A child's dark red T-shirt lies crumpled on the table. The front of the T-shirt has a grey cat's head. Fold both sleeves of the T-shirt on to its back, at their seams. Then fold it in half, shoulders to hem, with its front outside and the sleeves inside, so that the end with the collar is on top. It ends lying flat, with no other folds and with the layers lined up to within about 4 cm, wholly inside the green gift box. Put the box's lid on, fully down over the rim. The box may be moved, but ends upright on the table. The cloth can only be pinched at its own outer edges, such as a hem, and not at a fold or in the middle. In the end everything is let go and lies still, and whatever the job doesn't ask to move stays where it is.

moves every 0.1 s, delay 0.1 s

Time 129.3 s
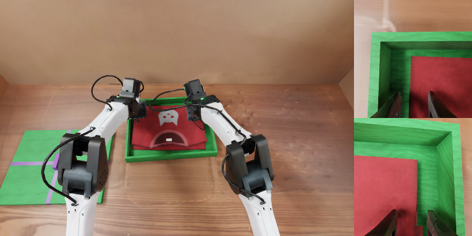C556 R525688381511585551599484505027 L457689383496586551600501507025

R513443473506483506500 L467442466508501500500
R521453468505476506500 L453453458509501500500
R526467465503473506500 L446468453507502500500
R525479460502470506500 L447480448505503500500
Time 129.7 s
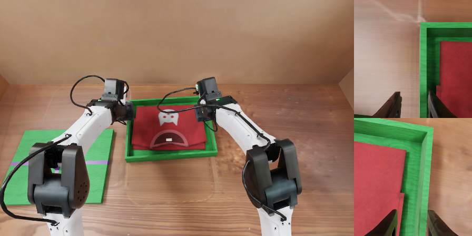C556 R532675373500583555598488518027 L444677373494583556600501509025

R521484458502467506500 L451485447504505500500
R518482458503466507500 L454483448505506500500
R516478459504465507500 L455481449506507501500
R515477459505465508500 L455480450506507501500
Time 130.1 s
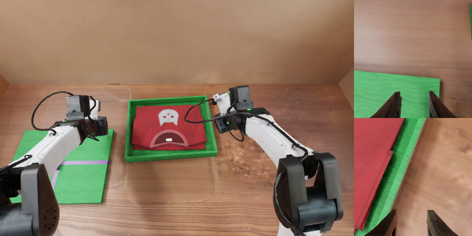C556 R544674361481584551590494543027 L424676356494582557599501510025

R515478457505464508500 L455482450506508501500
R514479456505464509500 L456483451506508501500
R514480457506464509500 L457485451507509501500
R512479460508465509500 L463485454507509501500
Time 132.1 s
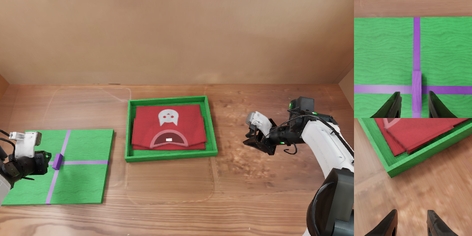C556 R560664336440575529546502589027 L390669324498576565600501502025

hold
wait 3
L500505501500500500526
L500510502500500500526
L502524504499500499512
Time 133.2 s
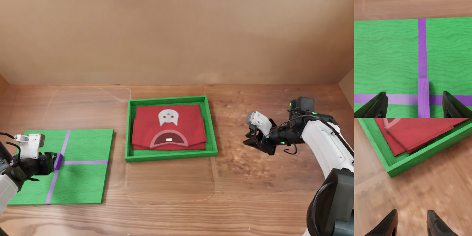C556 R560664336440575529546502589027 L388676327496573568600504502050

L506537499495500496500
L505525499496500497500
L504519499496500497500
L504516499496499497500
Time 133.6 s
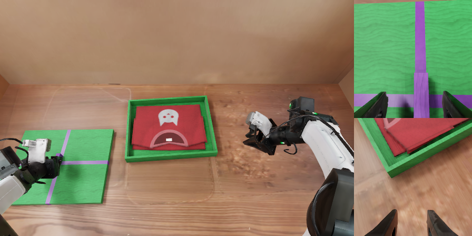C556 R560664336440575529546502589027 L389684327497574567600503501050

L504516499496499497500
L504516499496499497500
L504516499496500497500
L503512499497499498500
L501506500
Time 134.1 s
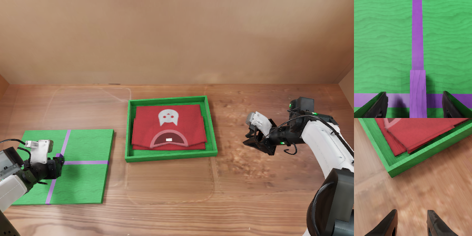C556 R560665336440575529546502589027 L389686327498575566600502501050

L500502500
hold
hold
hold
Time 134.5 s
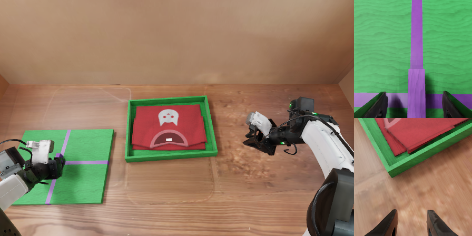C556 R560665336440575529546502589027 L390687327498576565600501502050

hold
L500501500500500500460
L501501500500500500460
L501500500499500500470
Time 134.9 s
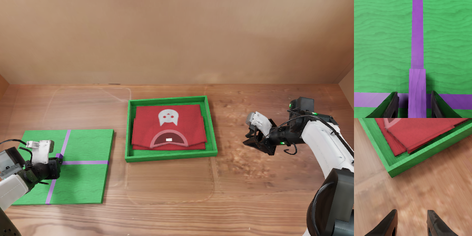C556 R560665336440575529546502589027 L390687327498576565600501502014

L500500499499500500486
L500500500500500500487
L500500500500500500487
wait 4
L499494499
L499488499
L498471499
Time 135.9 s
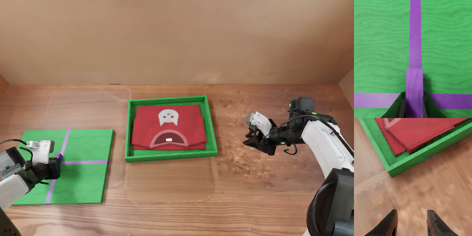C556 R560665336440575529546502589027 L390687327498576565600501502014

L495455500
L494437502503500501490
L491424506506500503490
L496421514509499505490
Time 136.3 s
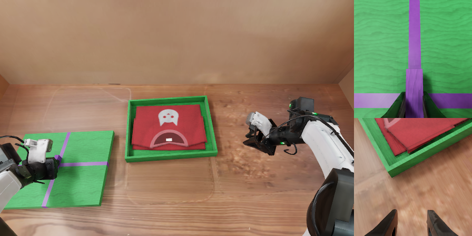C556 R560665336440575529546502589027 L392682323503582557600496501014

L502421522512499508490
L521435530511499508490
L540450534509500506490
L553461537508498504490
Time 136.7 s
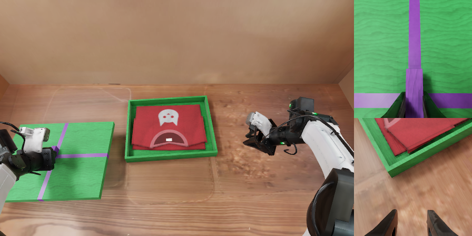C556 R560665336440575529546502589027 L398669327500582558600499500014

L556465537507496504490
L557465538508493504490
L555464538508492504490
L554463542509491504490
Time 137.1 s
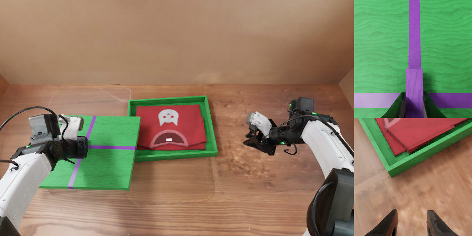C556 R560665336440575529546502589027 L425667336501583555600502496014

L553466544508491503490
L555475541506491502490
L556478540505491502490
L556476541505490502490
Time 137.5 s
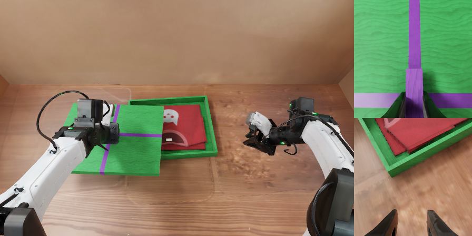C556 R560665336440575529546502589027 L445665346498583555600504497014

L557473543507491501490
L557472544508491501490
L558472544508491501490
L559475543508492500490
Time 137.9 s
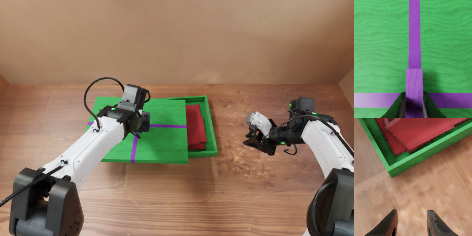C556 R560665336440575529546502589027 L468664356494585552600507499014

L559478542508492499490
L550480537508493499490
L542482534509494499490
L528481527509495499490
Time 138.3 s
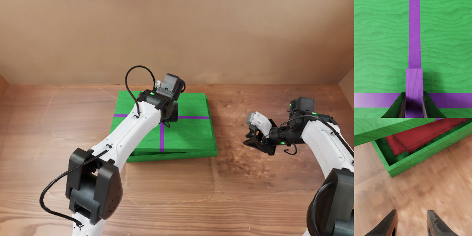C556 R560665336440575529546502589027 L491666366492586551600509501014

L517479523509495498490
L506477516509495499490
L500475513509496499490
L498476510508497499490
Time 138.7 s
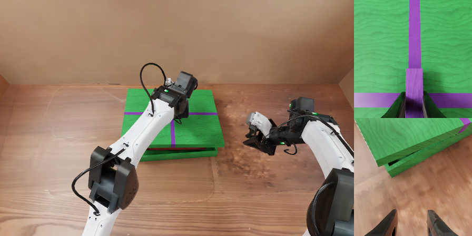C556 R560665336440575529546502589027 L496667369491585552600508504014

L499476510507498499490
L499476510507498499490
L499476509507498499490
L498481507506498500490
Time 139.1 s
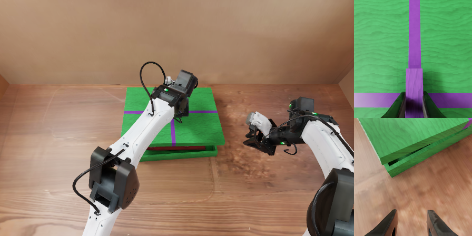C556 R560665336440575529546502589027 L496664371491583555600508505014

L498488504504499500490
L499490503503500499490
L500491502
L500492500
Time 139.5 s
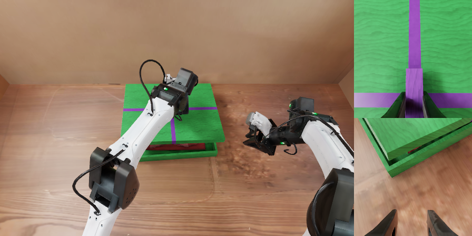C556 R560665336440575529546502589027 L495663372490582556599508506014

L500493500
L500493500
L500493500
L499494500
L499494500
L499494499
L499494499
L499496499
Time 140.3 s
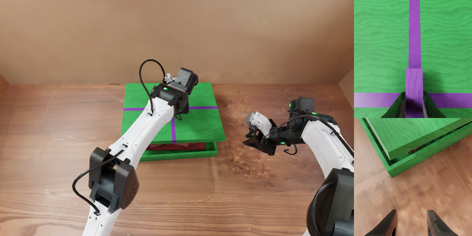C556 R560665336440575529546502589027 L496662372490581557600507506014

hold
L500503499
L500505499
L500504499
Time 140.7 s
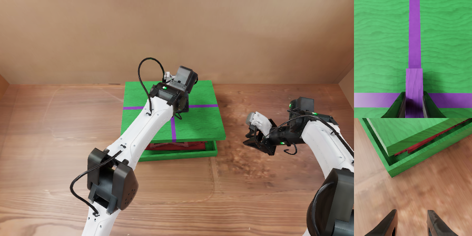C556 R560665336440575529546502589027 L496660372491581558600507506014

L500504499
L500504499
L500504499
L500503499
hold
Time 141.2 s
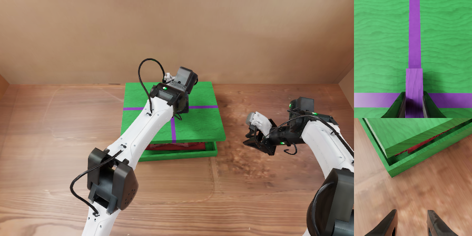C556 R560665336440575529546502589027 L496661372491581557600507506014

hold
L500507500
L500513500
L500522499
L500525499
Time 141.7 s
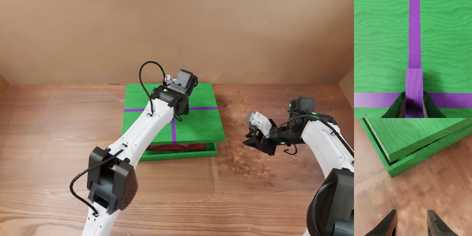C556 R560665336440575529546502589027 L496665372491582557600507506014

L500521499
L500516499
L500510500
L500508500
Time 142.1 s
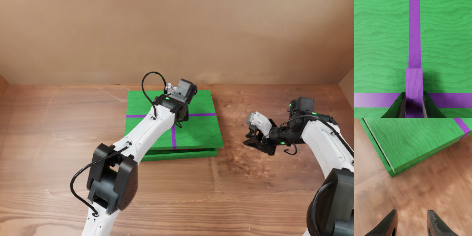C556 R560665336440575529546502589027 L496674372490582556600508506014

L500503500
hold
L500496500
L500496500
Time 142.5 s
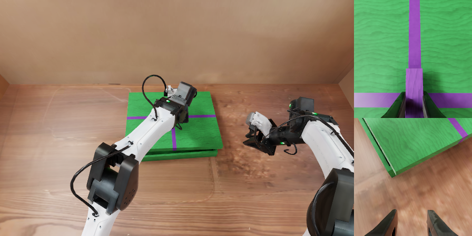C556 R560665336440575529546502589027 L496677372491582557600507506014

L500496500
L500497500
L500496500
L500497501
L500497501
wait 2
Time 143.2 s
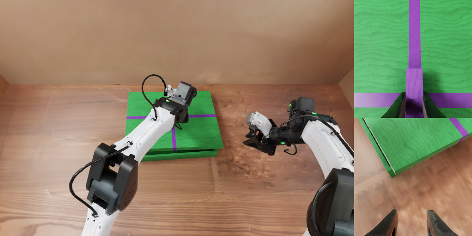C556 R560665336440575529546502589027 L496676372491582557600507506014

hold
L497500497
L494500494
L491501490
L491501488
L491504488
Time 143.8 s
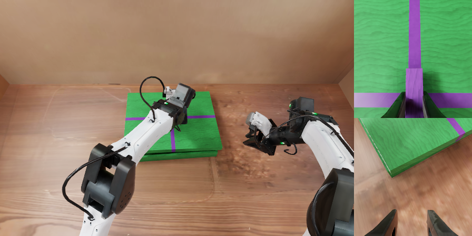C556 R560665336440575529546503589027 L495676370491581558600506506014

L490506489
L492511492500501500490
L493515495501501499490
L494518496501500499490
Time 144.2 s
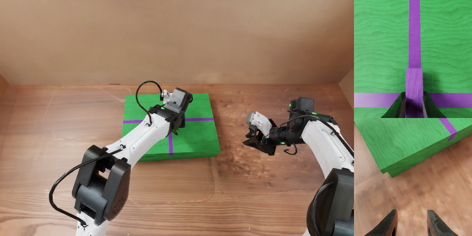C556 R560665336440575529546503589027 L493676367493579560600505506014

L495520496501500499490
L495520497500500499490
L495520497500500499490
L496514498
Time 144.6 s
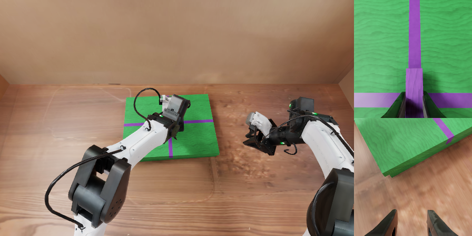C556 R560665336440575529546503589027 L493681367495577563600502506014

L496510498
L496508498
L496508498
L496508498
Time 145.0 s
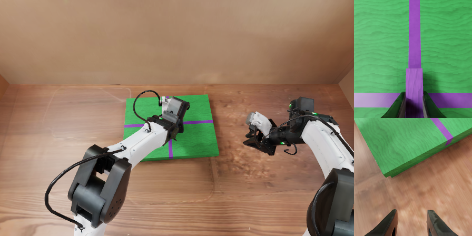C556 R560665336440575529546503589027 L493682367495577564600502506014

L496507498
L496507498
L496507498
L497506498
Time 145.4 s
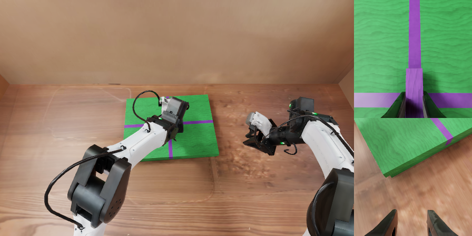C556 R560665336440575529546503589027 L493682367496577564600501506014

L497506498
L497506498
L497506498
L497506498
L497506498
L497505498
L498505499
L498505499
L498505499
L498505499
L498505499
L498505499
L498504499
L498504499
L498504500
L499504500
L499501499499500501531
L499497500500500501531
L500496501501500500521
L511490504503500497500
L512482500503500497500
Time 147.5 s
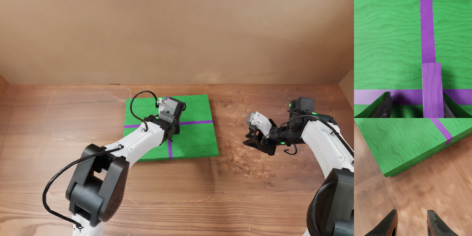C556 R560665336440575529546503589027 L489684365493579560600505505043

L512473497504499497500
L513452491504499496500
L515432486505499496500
L517425490508499495500
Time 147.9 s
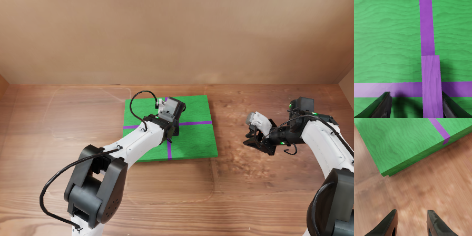C556 R560665336440575529546503589027 L487682359491584554600509503043

L519424500513498493500
L519439507514497493500
L520455508512498493500
L522467506509498493500
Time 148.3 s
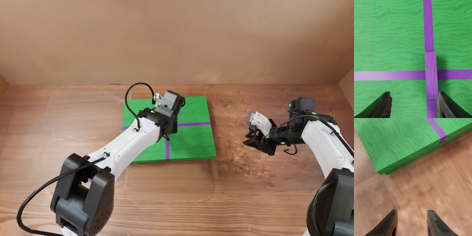C556 R560665336440575529546503589027 L486671358490582557599509504043

L523470505508499492500
L524469506509499492500
L524469507509499492500
L520473505508500493500
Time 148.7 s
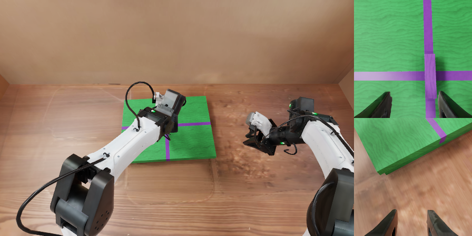C556 R560665336440575529546503589027 L487669358490581558600508505043

L512480504506499495500
L505488503503499497500
L502495502
hold
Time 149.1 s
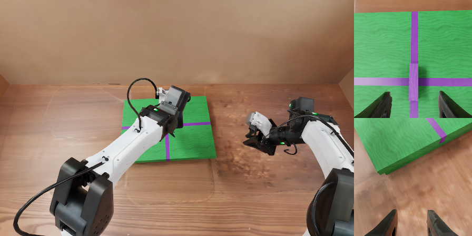C556 R560665336440575529546503589027 L492662360494578563600502506043

L500502499
L500502499
L500502499
L500502499
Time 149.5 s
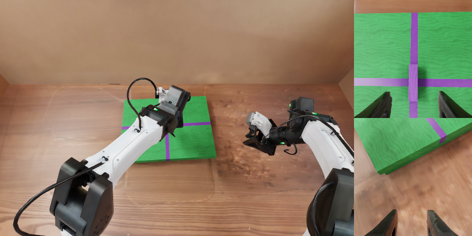C556 R560665336440575529546503589027 L492662360494578563600502507043

L500502499
hold
L500502499
hold
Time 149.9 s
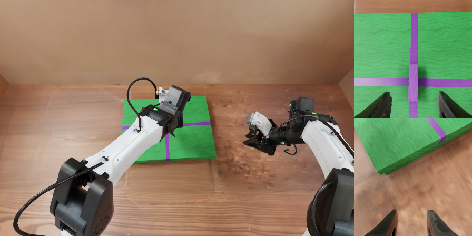C556 R560665336440575529546503589027 L492662360494578563600502507043

hold
hold
hold
hold
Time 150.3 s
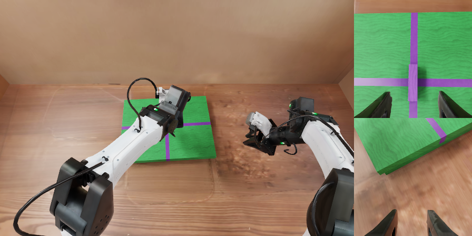C556 R560665336440575529546503589027 L492662360494578563600502506043

hold
hold
hold
hold
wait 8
done
